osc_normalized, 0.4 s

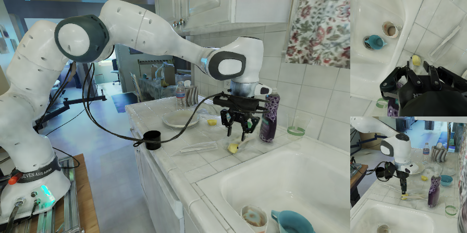R 660 -318 290, -2 3 -100, -30 95 4, 51. Camera 165 -692 630, 47 79 -39, 84 -53 -6

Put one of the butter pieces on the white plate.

[0.029, 0.066, -0.038, -0.008, -0.005, 0.008, -0.18]
